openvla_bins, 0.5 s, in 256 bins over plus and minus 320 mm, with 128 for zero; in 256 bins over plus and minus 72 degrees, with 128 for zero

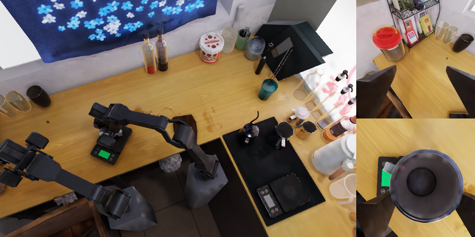R -296 57 1116, -31 30 90, 34 -85 40, 75. L -573 137 878, -72 -1 70, 40 -82 40, 86. Camera 1143, 0 -43 -90

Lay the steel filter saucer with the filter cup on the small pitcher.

128 128 128 128 128 128 255 128 128 128 128 128 128 255
